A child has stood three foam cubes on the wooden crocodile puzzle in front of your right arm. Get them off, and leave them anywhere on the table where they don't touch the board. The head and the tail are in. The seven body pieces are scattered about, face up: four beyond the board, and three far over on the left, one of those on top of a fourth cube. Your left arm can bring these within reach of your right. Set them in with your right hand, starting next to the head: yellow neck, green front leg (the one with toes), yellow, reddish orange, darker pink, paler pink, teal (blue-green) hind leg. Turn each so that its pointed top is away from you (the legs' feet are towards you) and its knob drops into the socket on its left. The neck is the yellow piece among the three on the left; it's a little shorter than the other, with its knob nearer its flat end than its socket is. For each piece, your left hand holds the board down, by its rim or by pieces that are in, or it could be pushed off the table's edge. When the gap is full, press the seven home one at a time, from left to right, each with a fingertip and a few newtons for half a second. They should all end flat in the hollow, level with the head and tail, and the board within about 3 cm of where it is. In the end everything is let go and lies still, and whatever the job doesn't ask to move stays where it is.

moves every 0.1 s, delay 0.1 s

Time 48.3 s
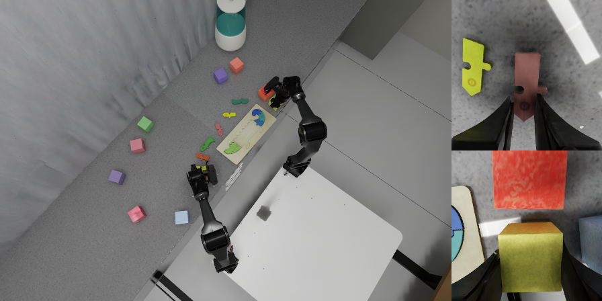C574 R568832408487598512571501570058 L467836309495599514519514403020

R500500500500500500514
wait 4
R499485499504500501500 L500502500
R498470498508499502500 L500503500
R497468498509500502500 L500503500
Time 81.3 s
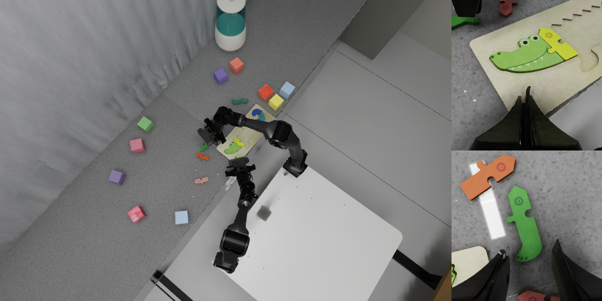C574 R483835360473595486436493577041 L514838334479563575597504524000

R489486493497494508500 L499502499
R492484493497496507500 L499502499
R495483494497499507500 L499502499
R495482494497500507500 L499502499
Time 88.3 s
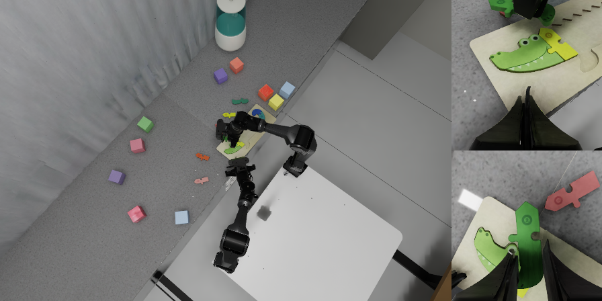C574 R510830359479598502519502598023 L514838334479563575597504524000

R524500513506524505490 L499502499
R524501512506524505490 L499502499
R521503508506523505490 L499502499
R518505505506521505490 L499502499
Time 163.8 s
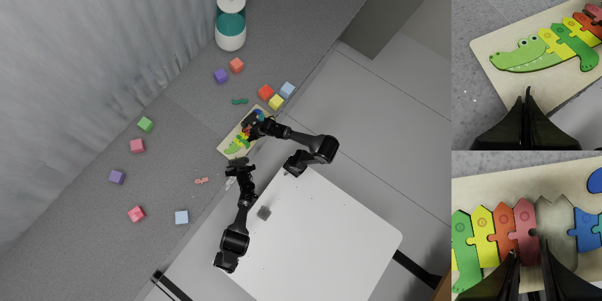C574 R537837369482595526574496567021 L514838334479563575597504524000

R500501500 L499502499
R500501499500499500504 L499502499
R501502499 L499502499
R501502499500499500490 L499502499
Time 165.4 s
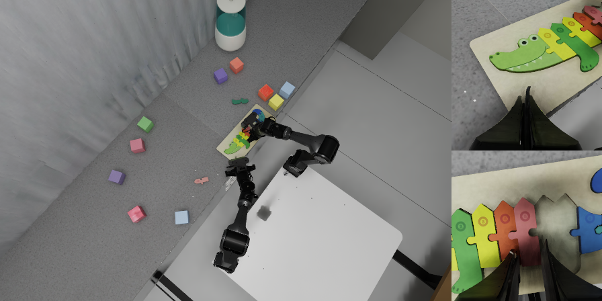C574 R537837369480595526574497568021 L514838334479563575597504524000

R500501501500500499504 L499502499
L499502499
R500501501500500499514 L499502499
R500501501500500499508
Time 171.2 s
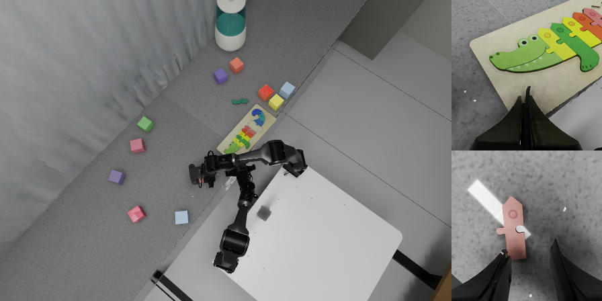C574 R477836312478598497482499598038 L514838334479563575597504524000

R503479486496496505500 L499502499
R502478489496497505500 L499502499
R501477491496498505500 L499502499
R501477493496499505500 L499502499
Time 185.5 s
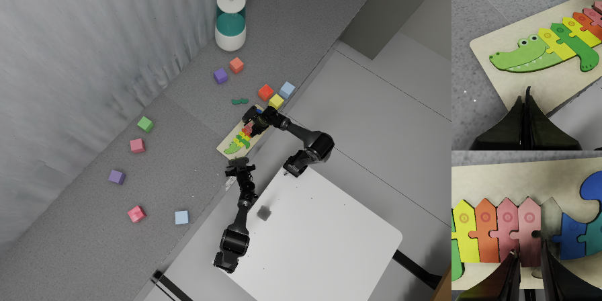C574 R541837373485598511566502575020 L514838334479563575597504524000

L499502499
R499501500 L499502499
L499502499
L499502499
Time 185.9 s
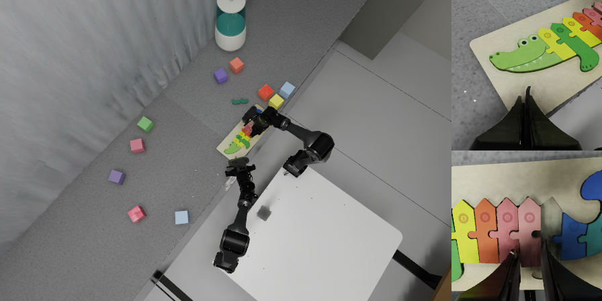C574 R541838373485598511566502575020 L514838334479563575597504524000

L499502499
L499502499
L499502499
L499502499
L499502499
L499502499
L499502499
L499502499
L499502499
L499502499
hold
L499502499
L499502499
L499502499
L499502499
L499502499
R499500501 L499502499
L499502499
L499502499
L499502499
L499502499
L499502499
L499502499
L499502499
L499502499
L499502499
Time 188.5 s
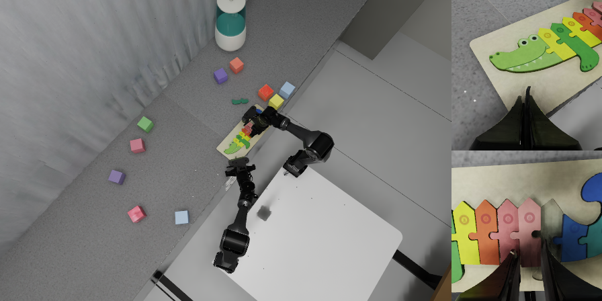C574 R540838373485598511566502575020 L514838334479563575597504524000

R500500500500500500514 L499502499
R500500500500500500509 L499502499
L499502499
L499502499
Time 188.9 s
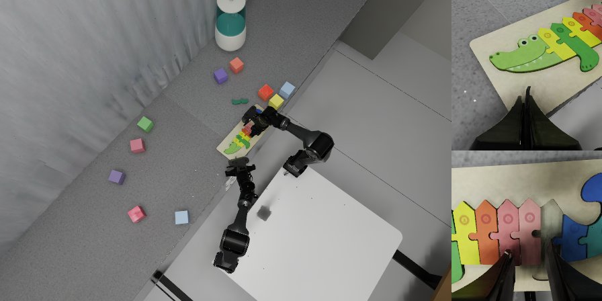C574 R540838373485598512566502575029 L514838334479563575597504524000

L499502499
L499502499
L499502499
L499502499
L499502499
L499502499
L499502499
L499502499
L499502499
L499502499
L499502499
R499500499 L499502499
R498500498 L499502499
R498500497 L499502499
R498500497 L499502499
R498500498 L499502499
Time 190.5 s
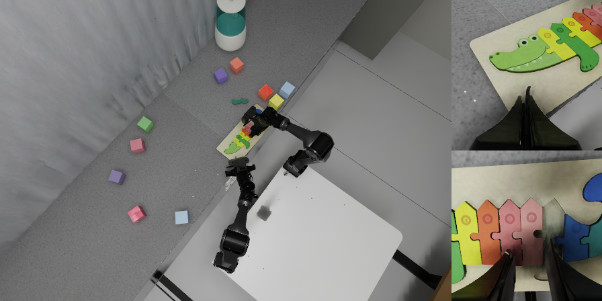C574 R540838372485598511566502575029 L514838334479563575597504524000

L499502499
L499502499
L499502499
L499502499
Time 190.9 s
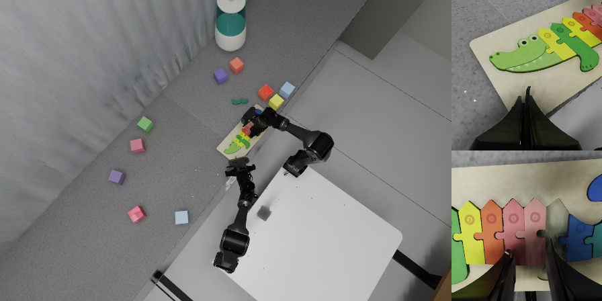C574 R539838372485598512566502575029 L514838334479563575597504524000

L499502499
L499502499
L499502499
L499502499
L499502499
L499502499
L499502499
L499502499
R500493500500502501500 L499502499
R500486501 L499502499
R498485505498509502500 L499502499
R498486508496515502500 L499502499
R497490511495521503500 L499502499
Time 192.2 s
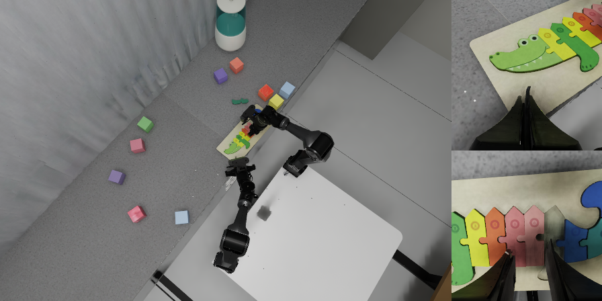C574 R538834374483598513569502572029 L514838334479563575597504524000

R495494512493524503500 L499502499
R494495512493526504500 L499502499
R494495512493526504500 L499502499
R494494511493526505500 L499502499
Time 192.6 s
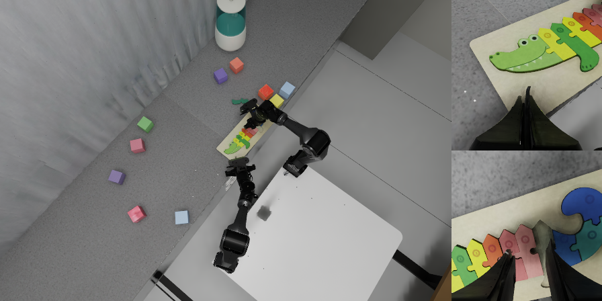C574 R536832379484598513585507552029 L514838334479563575597504524000

R494494511492526505500 L499502499
R494494512492526505513 L499502499
R493494512492526505513 L499502499
R493494511493526505507 L499502499
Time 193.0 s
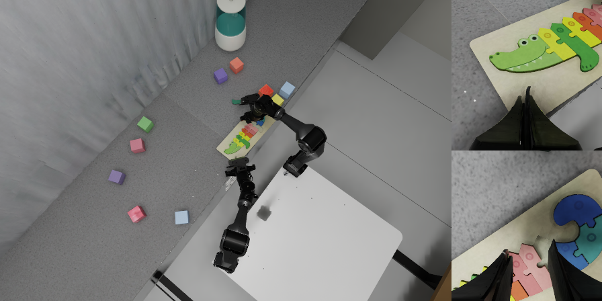C574 R533831385483598513596514523041 L514838334479563575597504524000

R493494511493526505500 L499502499
R493493511493526505500 L499502499
R494493512492526506500 L499502499
R494494511492526506500 L499502499
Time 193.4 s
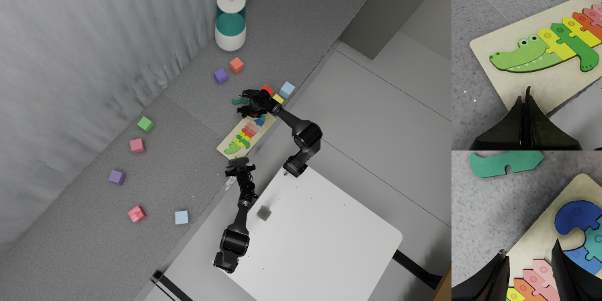C574 R530830391482598512598519494041 L514838334479563575597504524000

R494494511493525506500 L499502499
R493494511493525505500 L499502499
R493493511493525505500 L499502499
R493493511493526506500 L499502499
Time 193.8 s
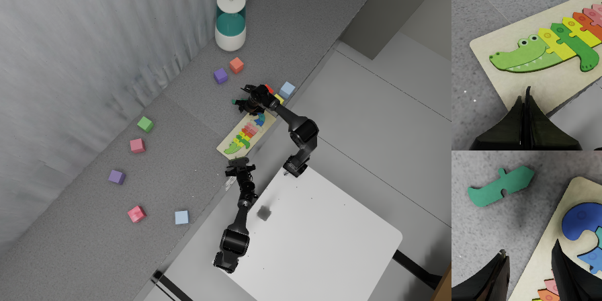C574 R527830395482598512593521470041 L514838334479563575597504524000

R493493511493526506500 L499502499
R493493511493526506500 L499502499
R493493511493526506500 L499502499
R493493511493525506500 L499502499
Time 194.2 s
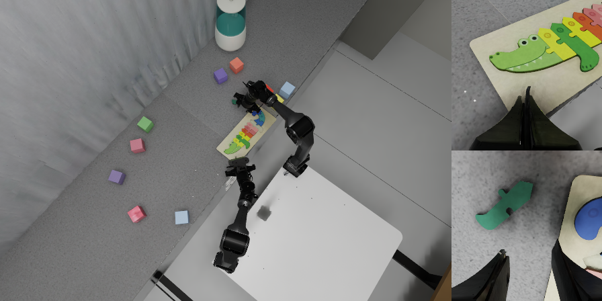C574 R525831400481598511580522445041 L514838334479563575597504524000

R493493511493525506500 L499502499
R493493511493525506500 L499502499
R494493511493526506500 L499502499
R494493510493524506500 L499502499
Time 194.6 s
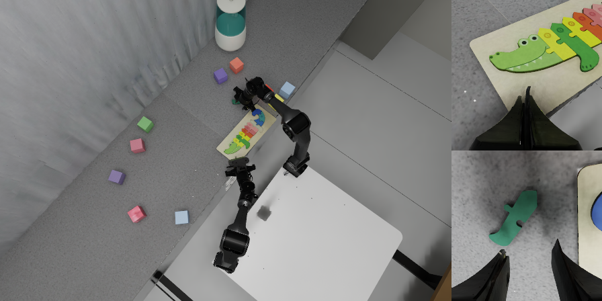C574 R522832406480597511561521424041 L514838334479563575597504524000

R495492508494522506500 L499502499
R496491506495518506500 L499502499
R498490502497511505500 L499502499
R498489502497510504500 L499502499
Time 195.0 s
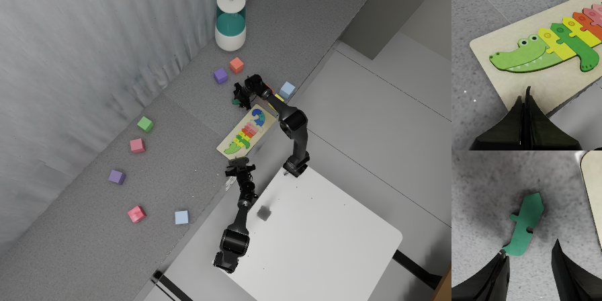C574 R520834409480597510541517410041 L514838334479563575597504524000

R498489503497510504500 L499502499
R497489504497512505500 L499502499
R498490503497512505500 L499502499
R498489501497510504500 L499502499
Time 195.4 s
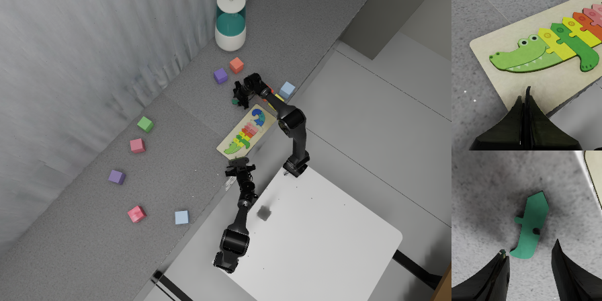C574 R519835412480597509530515406041 L514838334479563575597504524000

R499487500499506504500 L499502499
R500486498500503504500 L499502499
R501485497500501503500 L499502499
R501485497500501503500 L499502499
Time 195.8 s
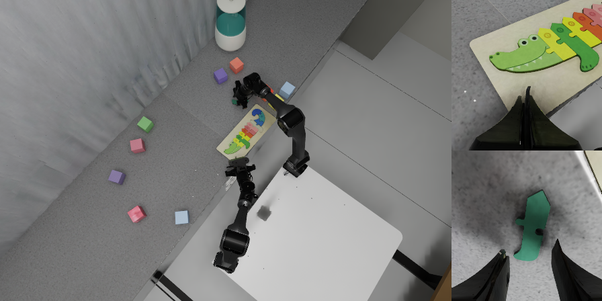C574 R518836412479597509526514405041 L514838334479563575597504524000

R501485497500501503500 L499502499
R501487496500501503500 L499502499
R501489497 L499502499
R501492498 L499502499
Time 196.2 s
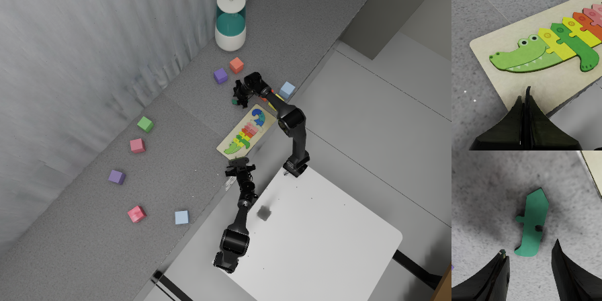C574 R518833412477597509525515404041 L514838334479563575597504524000

R501497498 L499502499
L499502499
L499502499
hold
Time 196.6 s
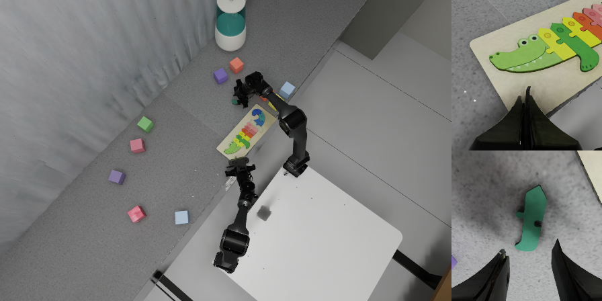C574 R519832412477597509525515404041 L514838334479563575597504524000

R501508501499500499500 L499502499
R501513502498500498500 L499502499
R501516502497500498500 L499502499
R501518503497500497500 L499502499
R501517503497500497500 L499502499
R500515502497500498500 L499502499
R500514502497500498500 L499502499
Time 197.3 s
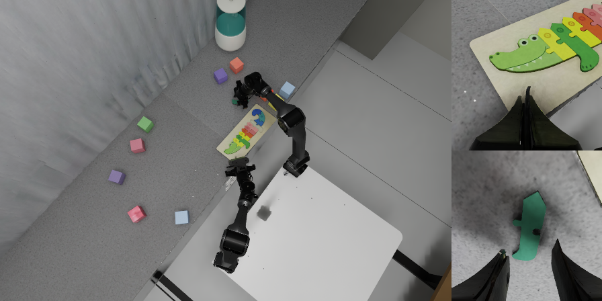C574 R519836412479598506524511404041 L514838334479563575597504524000

R500513503498500498500 L499502499
R500512502498500498500 L499502499
R499509502 L499502499
R499506502 L499502499
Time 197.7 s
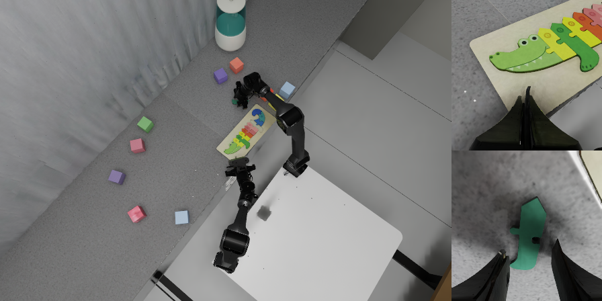C574 R519839412480598504524509403041 L514838334479563575597504524000

R499505502 L499502499
R500504501 L499502499
R500504502 L499502499
R500503501 L499502499
R500502501 L499502499
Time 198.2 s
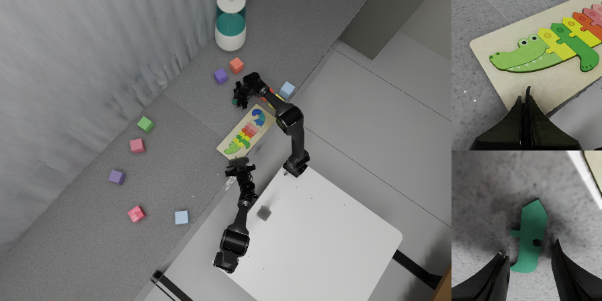C574 R519840412481598504524508403041 L514838334479563575597504524000

L499502499
L499502499
R500501500 L499502499
R500502500 L499502499
R500502500499500499473 L499502499
R500502500499500499473
